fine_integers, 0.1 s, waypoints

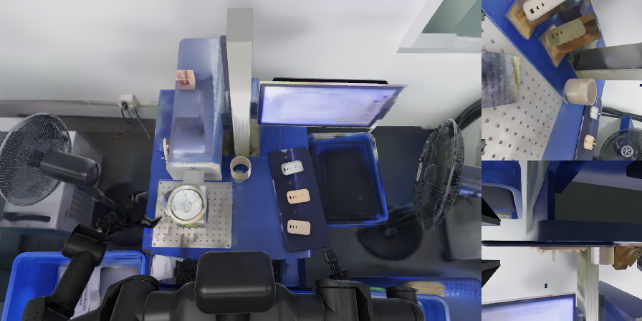R 186 -346 -7, 93 37 -1, 0 1 100, 36. L 350 311 98, 50 -71 -50, -82 -57 0, 106. Camera 61 -22 1340, 35 1 -94, 1 -100 -1
18624,-34577,-710,10036,14911,14760,3632,35036,31084,9847,21084,-10958,12229,10648

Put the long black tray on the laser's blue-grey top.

22250,-33177,-522,9991,14815,14798,3592,35031,31109,9848,21083,-10960,12217,10640
